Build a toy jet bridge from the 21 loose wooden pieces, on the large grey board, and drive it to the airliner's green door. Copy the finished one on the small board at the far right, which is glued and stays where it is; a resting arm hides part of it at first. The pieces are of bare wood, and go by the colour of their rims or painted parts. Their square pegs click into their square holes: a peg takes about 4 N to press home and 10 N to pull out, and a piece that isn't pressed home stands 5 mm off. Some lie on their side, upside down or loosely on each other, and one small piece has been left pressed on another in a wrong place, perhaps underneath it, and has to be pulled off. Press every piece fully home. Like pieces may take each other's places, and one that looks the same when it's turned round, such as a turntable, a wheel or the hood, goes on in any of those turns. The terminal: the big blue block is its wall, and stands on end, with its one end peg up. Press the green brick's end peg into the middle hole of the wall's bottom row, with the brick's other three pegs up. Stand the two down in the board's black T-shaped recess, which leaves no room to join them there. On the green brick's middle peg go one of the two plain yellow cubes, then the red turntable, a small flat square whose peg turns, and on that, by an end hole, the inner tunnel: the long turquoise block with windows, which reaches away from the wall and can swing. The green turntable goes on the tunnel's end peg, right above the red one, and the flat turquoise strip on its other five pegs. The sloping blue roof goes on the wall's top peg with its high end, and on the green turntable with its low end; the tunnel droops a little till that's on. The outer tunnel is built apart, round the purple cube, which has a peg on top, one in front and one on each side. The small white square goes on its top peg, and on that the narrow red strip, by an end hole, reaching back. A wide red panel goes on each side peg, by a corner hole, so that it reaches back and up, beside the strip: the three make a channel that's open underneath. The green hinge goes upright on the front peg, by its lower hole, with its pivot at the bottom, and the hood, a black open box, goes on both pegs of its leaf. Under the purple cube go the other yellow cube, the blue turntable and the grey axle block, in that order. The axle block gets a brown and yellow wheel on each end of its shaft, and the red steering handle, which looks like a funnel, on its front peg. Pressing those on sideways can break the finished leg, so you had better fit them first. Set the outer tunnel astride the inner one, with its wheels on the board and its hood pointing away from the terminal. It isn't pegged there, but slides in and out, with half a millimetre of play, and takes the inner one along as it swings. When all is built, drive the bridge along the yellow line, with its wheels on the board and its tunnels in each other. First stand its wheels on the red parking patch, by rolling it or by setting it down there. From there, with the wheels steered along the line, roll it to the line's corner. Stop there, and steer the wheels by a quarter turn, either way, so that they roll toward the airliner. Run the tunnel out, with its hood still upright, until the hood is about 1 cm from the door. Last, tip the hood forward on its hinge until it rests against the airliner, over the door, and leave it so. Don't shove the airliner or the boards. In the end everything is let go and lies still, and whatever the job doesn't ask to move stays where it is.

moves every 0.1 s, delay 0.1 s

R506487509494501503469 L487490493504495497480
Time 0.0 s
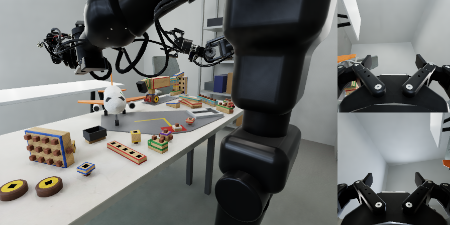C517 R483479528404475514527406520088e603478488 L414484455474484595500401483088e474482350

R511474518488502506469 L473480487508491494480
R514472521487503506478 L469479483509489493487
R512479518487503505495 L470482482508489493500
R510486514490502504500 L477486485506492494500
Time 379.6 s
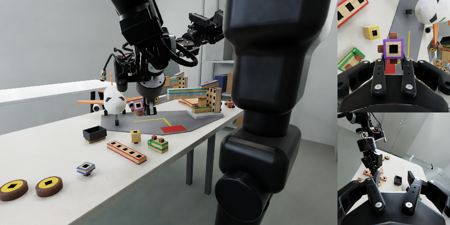C517 R493497431433533434574540445061e593445492 L476544403484576563473435571031e474459312

L499514482490487492490
L501513482490487492490
L500512482490486493490
L501512481490486493490
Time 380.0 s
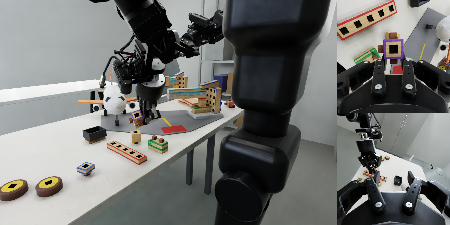C517 R493497431433533434574540445061e593445492 L475551393481587545449452572031e473460315

L502512481490487493490
L502512480489487494490
L499510481489487496490
L492503488492492500490e484471542
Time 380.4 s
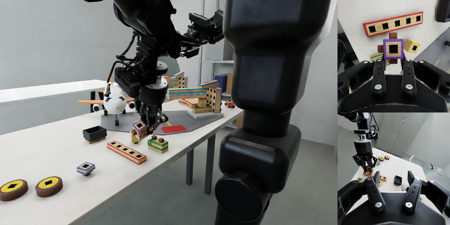C517 R493497431433533434574540445061e593445492 L478556384485594530433468567031e470457321

L491501492493494501490e492483527
L496503491493493499490
L499505490494493498490
L498504493496495499490
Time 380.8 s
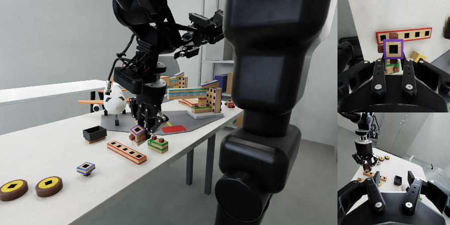C517 R493497431433533434574540445061e593445492 L476557380484597519426475562031e467451331

L499505496498497500490
L499506497498499500490
L500508496498499499490e498495517
L500508496498498499490e498494520
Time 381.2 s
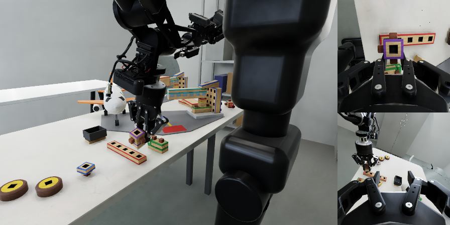C517 R493497431433533434574540445061e593445492 L476560377485598515423478560031e466451334

L498506499498499501490
L499505499
L500504498
Le500497507
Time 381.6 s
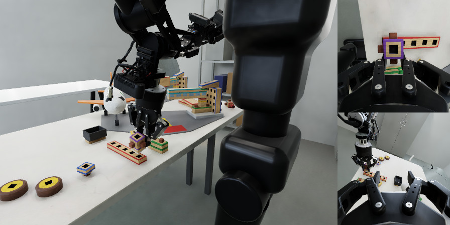C517 R493497431433533434574540445061e593445492 L476562377484598514422479559031e466450339

Le500496507
hold
hold
hold
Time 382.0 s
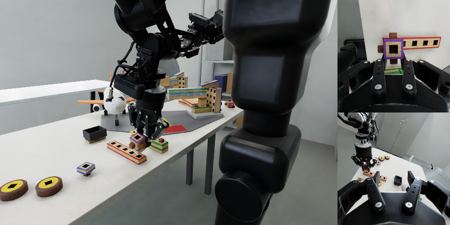C517 R493497431433533434574540445061e593445492 L476562377484598514422479559031e466450340

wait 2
L501503500500499499490
L501506500
L502506499
L502505500e500496517
L501503498e500493518
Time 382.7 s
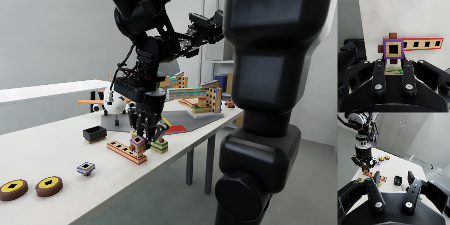C517 R493497431433533434574540445061e593445492 L477564377484598514421479558031e466450342

L499502495
L499501492
L500502489
L500502490e501495507
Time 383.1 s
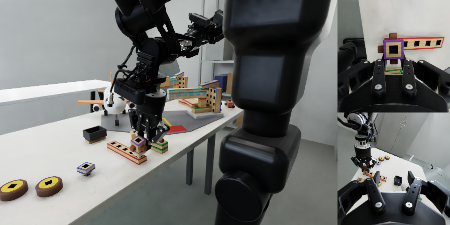C517 R493497431433533434574540445061e593445492 L476564376484598515422478559031e466448347

L501502494492500499490e502492525
L501503495485501499490
L499502501484501499490
L499502502484501499490e511492545
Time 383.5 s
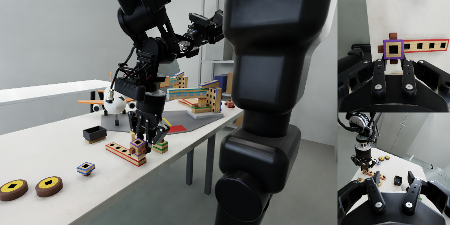C517 R493497431433533434574540445061e593445492 L477565373486599498421490561031e468447356

L499502502485501499490e515492548
L498502504486502500490
L498501502492501500490
L500500502e510495519
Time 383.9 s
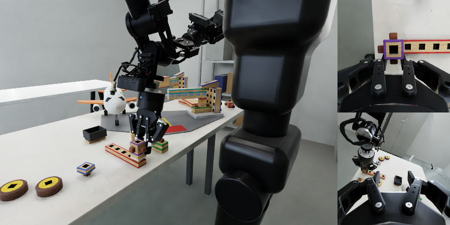C517 R493497431433533434574540445061e593445492 L477566373487597480422502562031e472445369

Le508494514
hold
hold
hold
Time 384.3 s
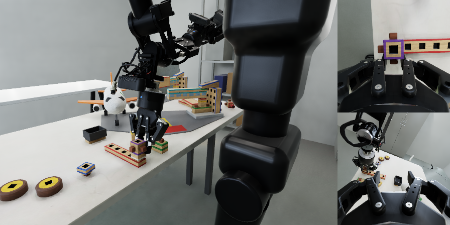C517 R493497431433533434574540445061e593445492 L477566373487597480422502562031e474444373

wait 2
L500502500
L501504500
L502506500500501501490e509502515
L502506499501501502490e510502517
L501503500501502500490
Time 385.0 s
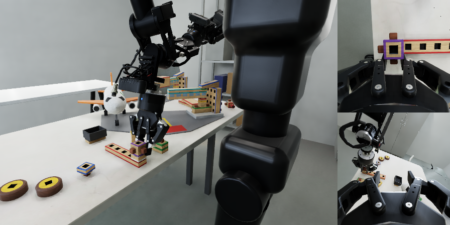C517 R493497431433533434574540445061e593445492 L477567373485597481422501562031e476444375

L501502500501501496490
L501502500499499497490
L501502501497497499490e507500511
L501502501497499501490e509501514
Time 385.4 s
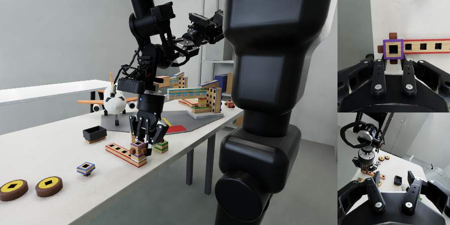C517 R493497431433533434574540445061e593445492 L477568373488597479421504561031e477444377

L501502501499501503490
L501502500501501501490
L501501500502501499490
hold
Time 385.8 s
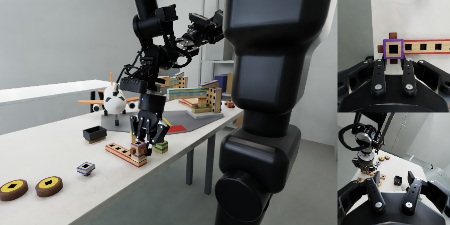C517 R493497431433533434574540445061e593445492 L477568373486597479422503562031e479444379

hold
L501501501
L501501501
L501501501
L502501501
L502501501
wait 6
L501500500
R501500500 L500499500
L501500500500500500521
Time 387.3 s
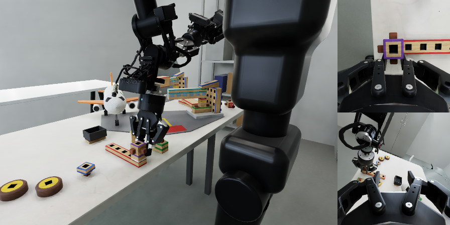C517 R493497431433533434574540445061e593445492 L477568373487597480422502562031e478443379

L500500500500500500521
R499501507498505497526 L500485501500501500518
R497502514497510495526 L502470502
R497503514497511495517 L500468504
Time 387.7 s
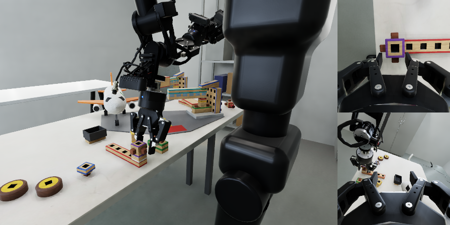C517 R492497434429534438571536439084e595444493 L478562373487597479422503563050e478438376

R499505516496512493500 L494470498507499496518
R499507520495515491500 L489469490513499491518e491459454
R499504514497510495500 L489479489509498494512e495472465
R500505514497510495500 L493491491508498495500
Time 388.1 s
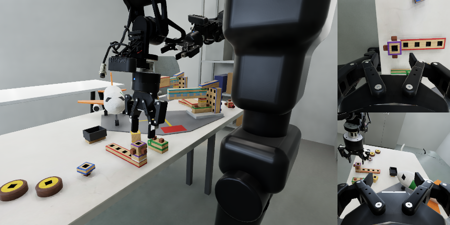C517 R491500441423538448562526426086e598443493 L475552370495599490422502563067e477427366

R499507520496514492500 L496497490509499491500
R501510524496516490500 L496498489505498494500
R502510523496516491500 L495499497
R503511524496516491500 L498499501
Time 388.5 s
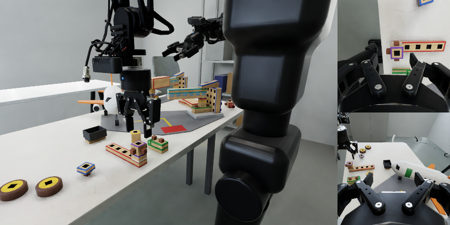C517 R491505453418546465545513411086e601442493 L475552368504600498422504563067e475424358

R504512524497516491500
R504512525497517491500
R505513524497517490500
R506513524497516490500
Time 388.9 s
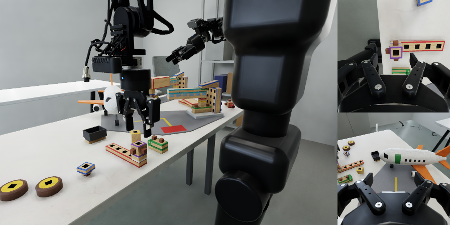C517 R493511463419556481525504403086e603442493 L475552368504600498422504563067e475424358

R507512523497515491500
R508513524497516491500
R509513524497516490500
R509513523498516490500
